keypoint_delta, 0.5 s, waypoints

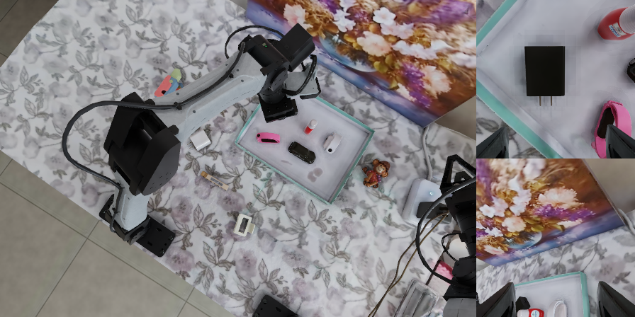R 403 520 80, 13 42 90, 65 65 -40, 58. L 94 670 272, 25 97 6, 22 0 -98, 69. Camera 769, -1 98 19, 100 1 0

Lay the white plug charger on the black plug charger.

R500500500502503498496497502 L305527420514500529469500502
